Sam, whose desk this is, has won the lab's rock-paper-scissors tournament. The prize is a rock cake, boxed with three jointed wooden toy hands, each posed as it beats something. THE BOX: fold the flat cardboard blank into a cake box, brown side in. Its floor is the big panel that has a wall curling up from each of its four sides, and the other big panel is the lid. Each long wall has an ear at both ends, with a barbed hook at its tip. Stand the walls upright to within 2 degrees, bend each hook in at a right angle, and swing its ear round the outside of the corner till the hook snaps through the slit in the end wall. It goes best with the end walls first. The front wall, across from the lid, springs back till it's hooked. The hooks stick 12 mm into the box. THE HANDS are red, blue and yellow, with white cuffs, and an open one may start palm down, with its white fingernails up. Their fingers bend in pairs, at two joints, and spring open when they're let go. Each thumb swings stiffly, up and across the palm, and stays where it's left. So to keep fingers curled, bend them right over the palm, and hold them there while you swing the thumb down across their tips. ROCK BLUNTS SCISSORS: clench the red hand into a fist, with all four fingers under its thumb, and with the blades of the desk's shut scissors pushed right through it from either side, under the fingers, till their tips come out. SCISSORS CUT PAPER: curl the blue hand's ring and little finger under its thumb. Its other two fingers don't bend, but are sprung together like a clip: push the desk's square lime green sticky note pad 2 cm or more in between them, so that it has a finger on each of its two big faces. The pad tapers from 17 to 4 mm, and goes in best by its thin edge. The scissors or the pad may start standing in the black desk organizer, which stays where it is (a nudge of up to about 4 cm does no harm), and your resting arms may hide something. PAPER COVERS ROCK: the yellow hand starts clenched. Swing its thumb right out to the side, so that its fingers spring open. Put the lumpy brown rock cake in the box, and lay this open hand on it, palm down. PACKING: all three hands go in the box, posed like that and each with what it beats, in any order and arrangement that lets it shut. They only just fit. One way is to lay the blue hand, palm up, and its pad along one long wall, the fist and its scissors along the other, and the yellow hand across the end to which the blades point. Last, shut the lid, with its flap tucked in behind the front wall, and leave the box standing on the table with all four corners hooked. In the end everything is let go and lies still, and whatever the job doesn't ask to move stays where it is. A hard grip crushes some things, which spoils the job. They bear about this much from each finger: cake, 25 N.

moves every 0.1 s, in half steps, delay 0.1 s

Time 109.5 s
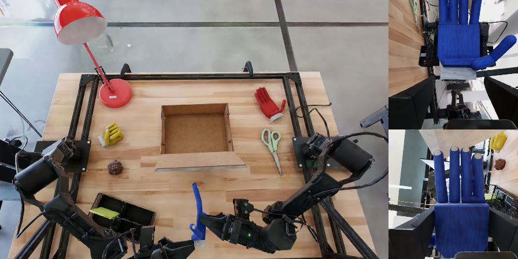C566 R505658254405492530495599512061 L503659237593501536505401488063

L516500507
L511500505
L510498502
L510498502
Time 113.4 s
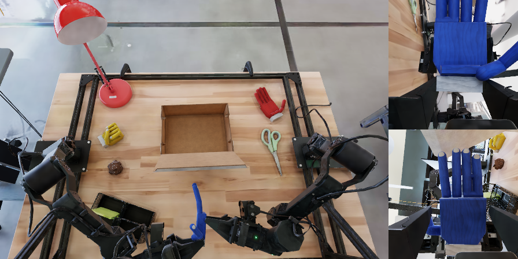C566 R509658253405491530495599511075 L508659239593501536505401489049

R512500497
R510500498
R510500498
R511500496
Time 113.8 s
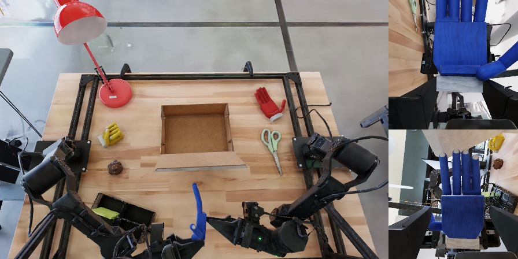C566 R511658252405491530494599511075 L508659239593501536505401489049

R511500496
R508500497
R508500497
R510500498
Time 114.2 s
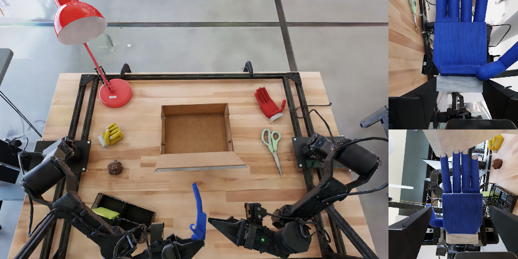C566 R513658252405491530494599511075 L508659239593501536505401489049

R507500499
R508500497500500500495
R508500497500500500495
R508500497
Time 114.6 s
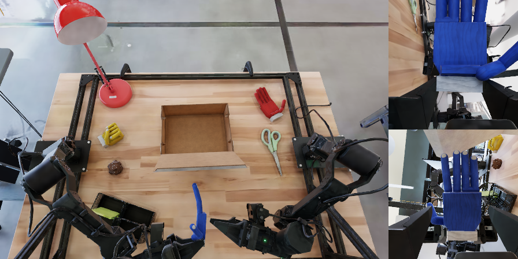C566 R514658251405491530494599511074 L508659239593501536505401489049

R504500500500500500460
R502498501500500500460
R500498500500500500460
R500498500500500500461
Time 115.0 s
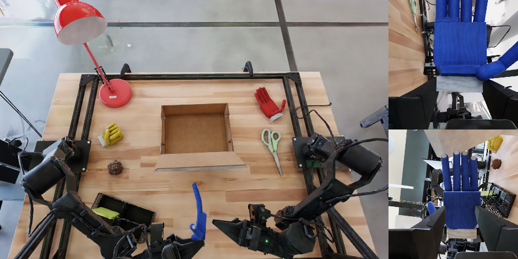C566 R515658251405491530494599512033 L508659239593501536505401489049

R500498500500500500473
R500500500500500500490
hold
hold
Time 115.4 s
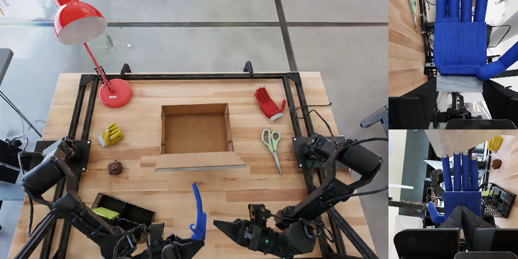C566 R515658251405491530494599512000 L508659239593501536505401489049

R502502501505498498500
R509506500517494492500
R517516497532490484500
R526526496548484476500
R535538501560480470500
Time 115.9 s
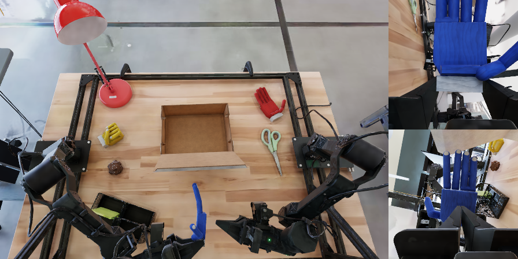C566 R518660251403494524501596526000 L508659239593501536505401489049

R545552507570476466500
R555566514577472462500
R565578525580468460500
R572586535580468460500
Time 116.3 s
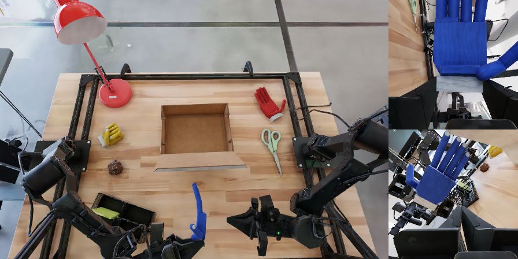C566 R528671254401511508513570570000 L508659239593501536505401489049

R577590544575468462500
R577588553569468464500
R572580555561470467500
R562568552551474470500
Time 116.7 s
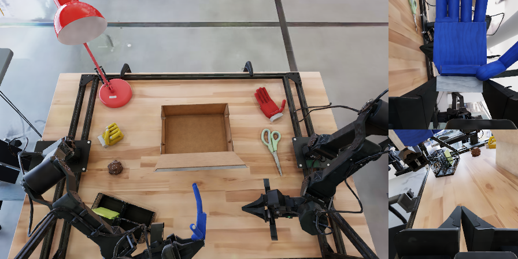C566 R543688263407536497506524597000 L508659239593501536505401489049

R549552542539482478500
R530530527523488488500
R513512510509494495500
hold
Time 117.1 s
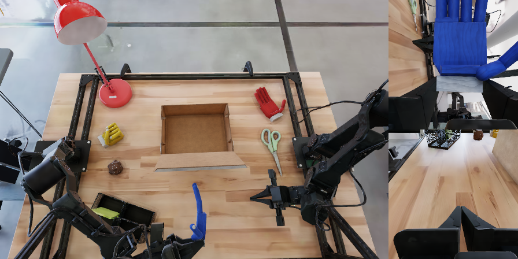C566 R551696271412548496496500600000 L508659239593501536505401489049

hold
hold
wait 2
L503502499502502501490
L507506499510504507490
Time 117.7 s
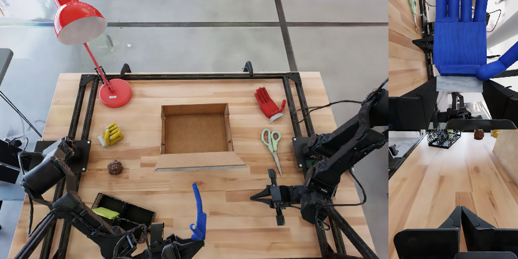C566 R551696271413549496496500600000 L508659239593501536505401489049

L516510499520508514490
L523516502530510520490
L530524501537514526490
L533532504543518531490
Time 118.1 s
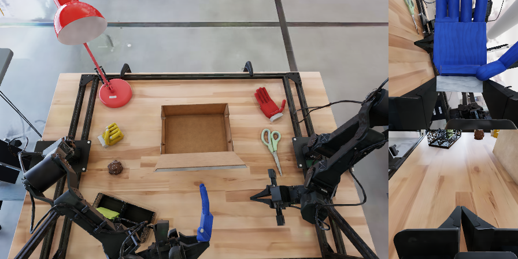C566 R551696271413549496496500600000 L512662239595506531515405473049

L533542509550522536490
L530550511553524542490
L525556518554526545490
L518564524553530548490
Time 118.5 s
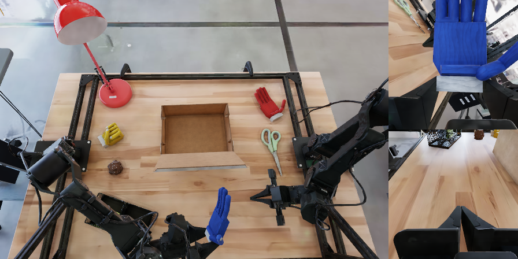C566 R551696271413549496496500600000 L518672241595523521531427440049

L508568530549532551490
L498570534546534554490
L485568537543534555490
L475562541537534554490
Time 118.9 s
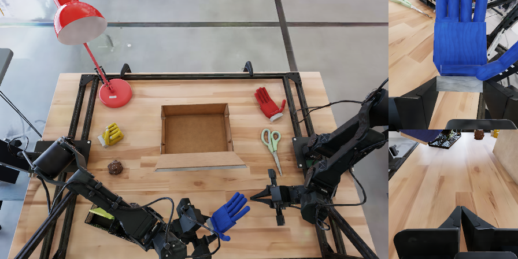C566 R551696271413549496496500600000 L518686248585552512535464413049

L466556541531534554490
L459550541523532550490
L454542538518530548490
L453532531511526543490
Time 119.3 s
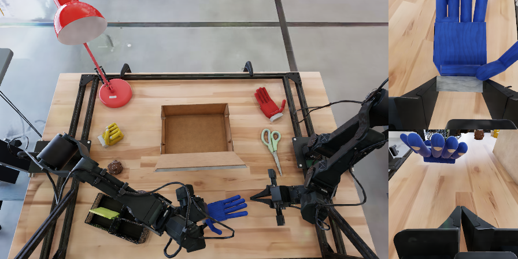C566 R551696271413549496496500600000 L512696256565575508523491403049

L456524528508522535490
L461518522505518528490
L470512517503514521490
L483504508501508512490
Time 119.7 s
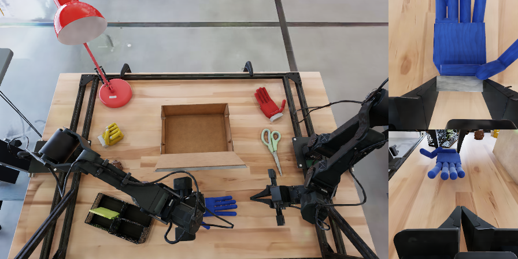C566 R551696271413549496496500600000 L503701262544589505508501400049

L495500502
hold
hold
hold
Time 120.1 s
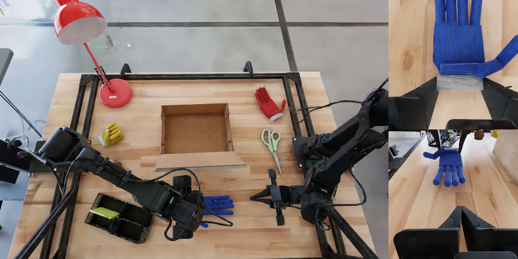C566 R551696271413549496496500600000 L500701263540592504505502400049

hold
L502508501499502493490
L500518500499504488490
L500520500497504488490
L500516500498504490490
L501510498498504490490
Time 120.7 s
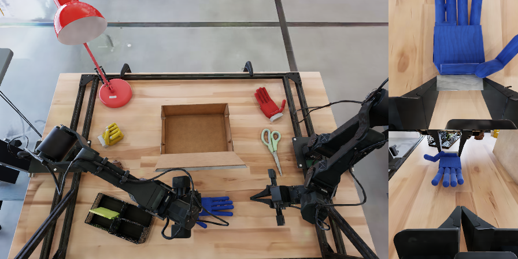C566 R551696271413549496496500600000 L501704263546589501503500400049

L500508500499502493490
L500510500
L500510500
L497512501
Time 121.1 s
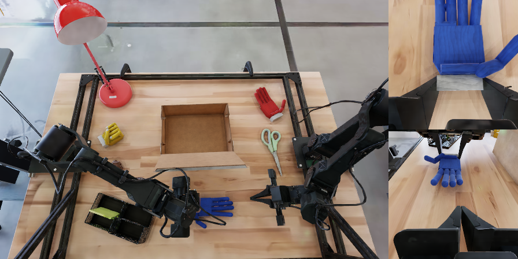C566 R551696271413549496496500600000 L501706263550587499501499400049

L499510502
L499504502
L497504501
L497504501
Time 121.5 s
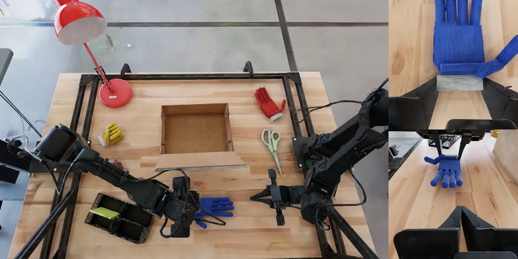C566 R551696271413549496496500600000 L501707262550586499501499400049

L497504501
L498504499
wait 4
R492508498499500502500
R482514496
R475518497498500504500
R475518497498500504500
R477518498498498505500
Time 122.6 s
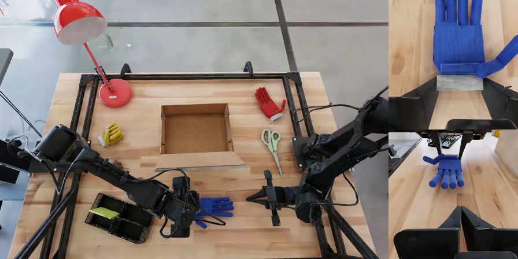C566 R548699270412547496496501600000 L501707263550586500501499400049

R478520499498498505500
R476520500
R480516500499500502500
R477512498
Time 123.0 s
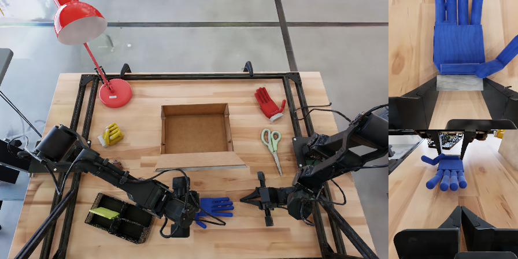C566 R543703270410544494495503600000 L501707263550586500501499400049

R475510497
R472508498
R472508498
R480506500
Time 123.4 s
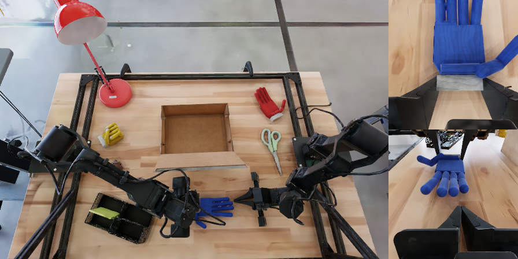C566 R538705270410544494495503600000 L501707263550586500501499400049

R479500497
R477496498
R470494499
R476496500
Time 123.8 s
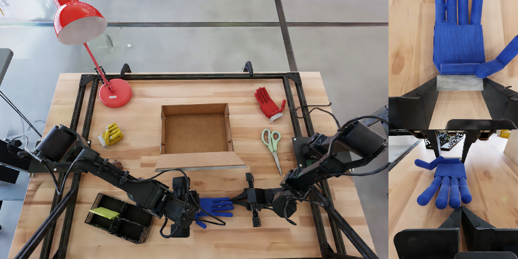C566 R533704269410544494495503600000 L501707263550586500501499400049

R483486499
R489478499
R489474499
R491478500
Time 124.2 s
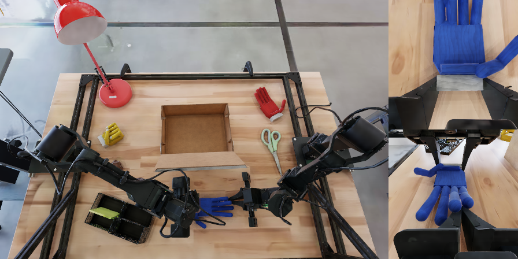C566 R530701269411544494495503600000 L501707263550586500501499400049

R487478500
R482478501
R480478500
R485482500
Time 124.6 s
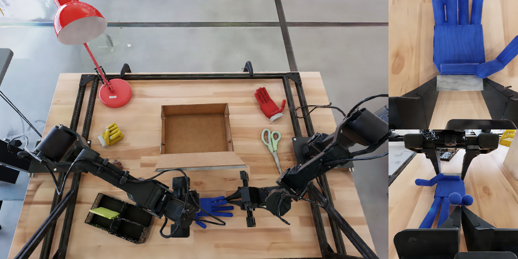C566 R527697269411544494495503600000 L501707263550586500501499400049

R483486499
R478490499
R479490497
R481492498
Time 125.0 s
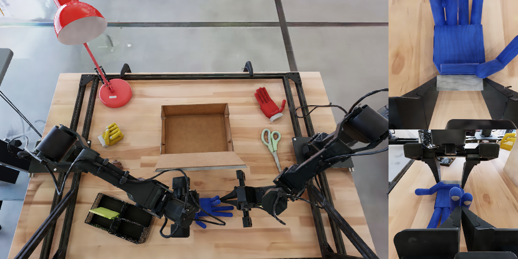C566 R524694269410544494495503600000 L501707263550586500501499400049

R485494500
R489496499
R491500500
R488502501
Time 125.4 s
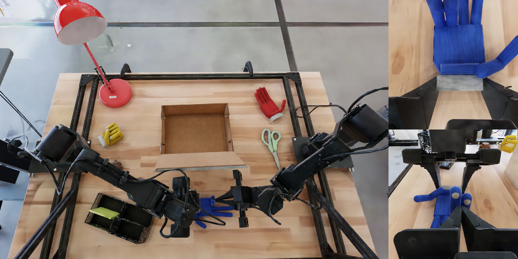C566 R521693269410544494495503600000 L501707263550587500501499400049

R487504500
R487502499
R490502498
R489502499
